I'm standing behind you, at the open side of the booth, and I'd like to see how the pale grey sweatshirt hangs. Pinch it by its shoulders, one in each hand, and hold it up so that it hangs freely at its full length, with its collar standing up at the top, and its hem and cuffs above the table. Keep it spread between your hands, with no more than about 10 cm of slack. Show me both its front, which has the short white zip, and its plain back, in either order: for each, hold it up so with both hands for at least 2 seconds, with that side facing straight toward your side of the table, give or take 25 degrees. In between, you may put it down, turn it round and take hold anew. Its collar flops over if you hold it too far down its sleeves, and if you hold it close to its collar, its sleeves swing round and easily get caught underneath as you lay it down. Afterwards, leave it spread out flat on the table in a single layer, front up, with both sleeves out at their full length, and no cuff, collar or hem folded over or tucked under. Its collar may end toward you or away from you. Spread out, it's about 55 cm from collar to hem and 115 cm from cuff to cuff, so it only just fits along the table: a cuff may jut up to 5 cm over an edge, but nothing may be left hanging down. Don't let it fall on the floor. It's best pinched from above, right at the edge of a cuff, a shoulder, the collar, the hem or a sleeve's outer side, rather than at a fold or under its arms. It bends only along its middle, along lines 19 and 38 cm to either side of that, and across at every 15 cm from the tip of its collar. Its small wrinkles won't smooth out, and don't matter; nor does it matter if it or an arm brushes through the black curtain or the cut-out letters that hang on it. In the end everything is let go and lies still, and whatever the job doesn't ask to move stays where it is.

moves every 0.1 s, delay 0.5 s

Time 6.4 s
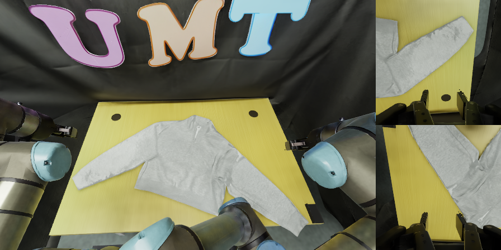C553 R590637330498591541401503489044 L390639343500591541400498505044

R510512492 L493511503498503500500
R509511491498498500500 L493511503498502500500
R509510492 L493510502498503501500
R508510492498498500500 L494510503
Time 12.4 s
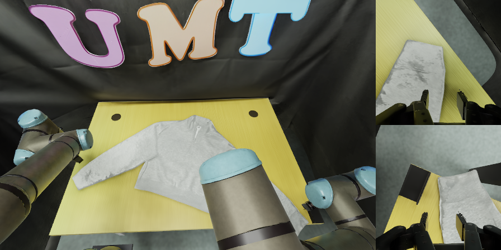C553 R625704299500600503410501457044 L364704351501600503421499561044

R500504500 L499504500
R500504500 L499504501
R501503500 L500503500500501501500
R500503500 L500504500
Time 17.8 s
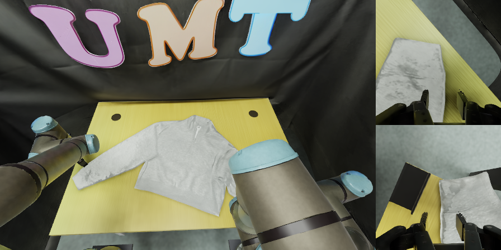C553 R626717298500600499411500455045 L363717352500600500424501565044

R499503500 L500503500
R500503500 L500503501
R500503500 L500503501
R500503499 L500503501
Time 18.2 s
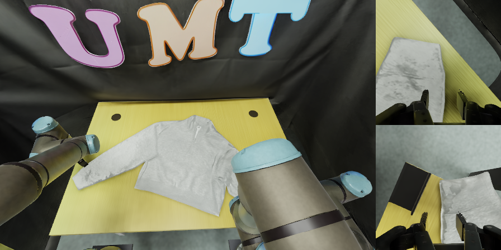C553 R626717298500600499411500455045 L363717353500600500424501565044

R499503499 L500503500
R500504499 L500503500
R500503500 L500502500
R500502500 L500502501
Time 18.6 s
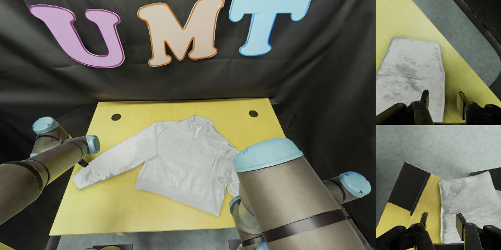C553 R626718298500600499411500455045 L363718353500600500424501565044

R500502500 L500502501
R500503500 L500503501
R500503500 L500503500500501501500
R499503500 L500503500
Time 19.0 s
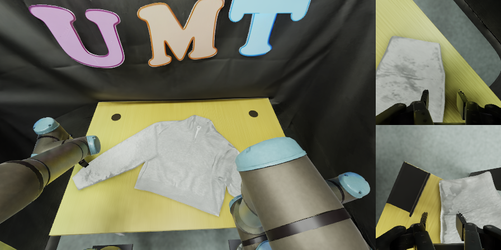C553 R626719298500600499411500455045 L363719353500600500424501565044

R499503500 L500503500
R499503500 L500503500
R500503500 L500503500
R500502500 L500502500
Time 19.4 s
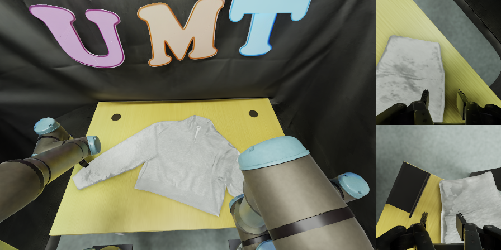C553 R626720298500600499411500455045 L363720353500600500424500565044

R500502500 L500502500
R500502500 L500502500
R500503500 L500503500
R500504500 L500503500
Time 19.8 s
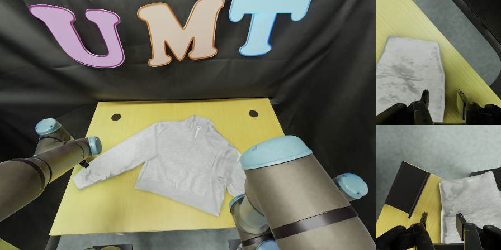C553 R626721298500600499411500455045 L363721353500600500424500565044

R499503500 L500503500
R499503500 L500503500
R499503500 L500503500
R500503500 L500504500
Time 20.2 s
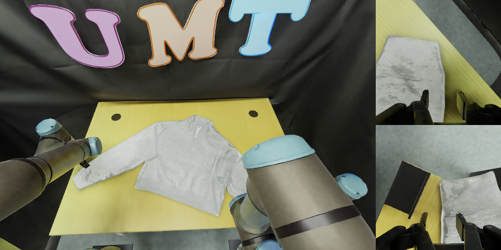C553 R626722298500600499411500455045 L363722353500600500424500565044

R500502500 L500502500
R500502500 L500502500
R500503500 L500502500
R500503500 L500503500
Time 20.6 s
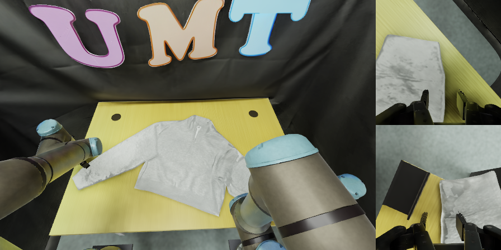C553 R626723298500600499411500455045 L363723353500600500424500565044

R500503500 L500503500
R499503500 L500503500
R499503499 L500503500
R499503499 L500503500
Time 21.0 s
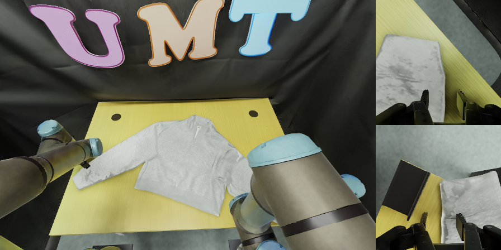C553 R626723298500600499411500455045 L363724353500600500424500565044

R500503500 L500503500
R500503500 L500503500
R500503500 L500504499
R500503500 L500504499
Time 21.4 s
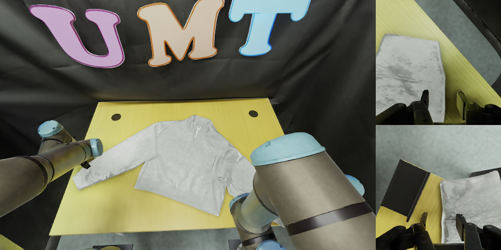C553 R626725298500600499411500455045 L363725353500600500424500565044

R500503500 L500504499
R500500500 L500500500
R500500500 L500500500
R500499500 L500499500
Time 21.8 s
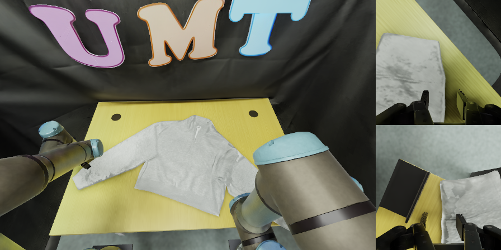C553 R626725298500600499411500455045 L363726353500600500424500565044

L500498500
R500498500
hold
hold
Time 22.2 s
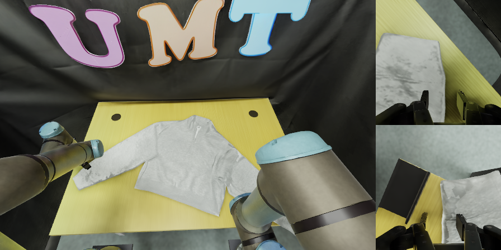C553 R626726298500600500411500455045 L363726353500600500424500565045

R500499500500500500460 L500498501500500500460
R500498500500500500460 L500497501500500500460
R500498500500500500460 L500498501500500500460
R501499500500500500474 L500499500501500500473
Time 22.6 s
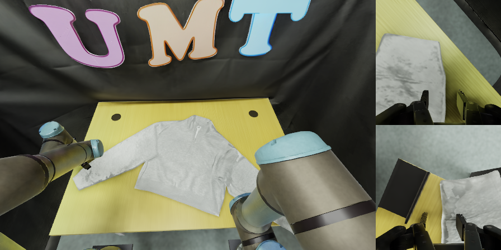C553 R626726298500600499411499455045 L363726353500600499424500565045

R498501500500500500490 L501500500500500500489
R499501500500500500490 L500500500500500500490
R499500500500500500490 L500500500500500500490
hold
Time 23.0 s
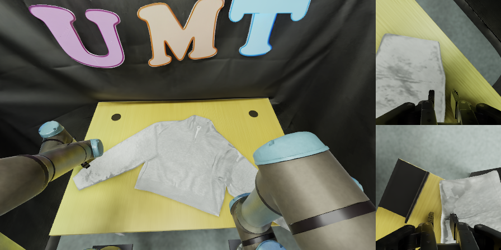C553 R626725298500600499411500455018 L363725353499600499424500565019

hold
hold
hold
R499491501497500498490 L502491499497499502490
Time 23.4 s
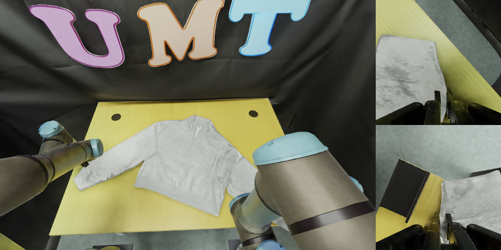C553 R626725298500600499411500455010 L363725353499600499424500566011

R498483501493501496490 L503482499495498503490
R494468502487502493490 L506465500491497507490
R492459502482504492490 L508455500489497510490
R490451503480506491490 L511447500487495512490
R490450502480508492490 L512446499487494511490
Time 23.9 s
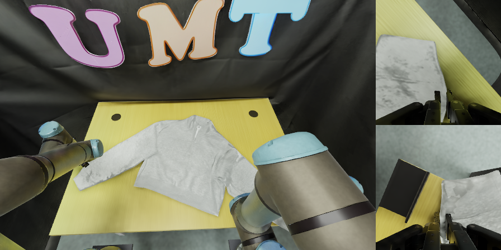C553 R626725298500600499411499455010 L363725353499600499424500565011

R486450503482510493490 L516447498488491510490
R482451504482512494490 L519448497489490509490
R475455506484514495491 L527453495490488508490
R471458507485516496491 L531455495491487506490
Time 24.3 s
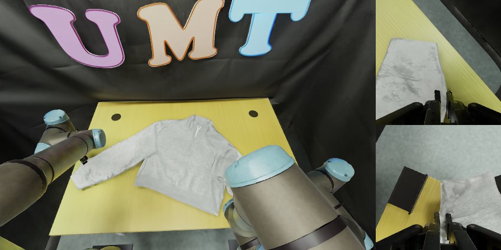C553 R624716299507599486410500457010 L365716352493599489423501563011

R465465508488518497492 L538462493492486505490
R461469509489519498492 L541467493493485504490
R468481507493515499492 L534480494496489503490
R478489505495511500492 L524488496498492501490
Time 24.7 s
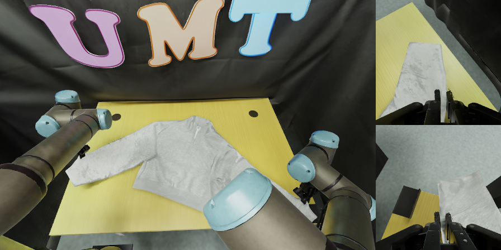C553 R618696300512590459405499470009 L372695351482594470416501554011

R485497503498508500492 L516495497499495500490
R485496503498508500492 L516495497499494500490
R485496503498508500492 L516495498499494501490
R486496503498507500492 L516495497499494501490
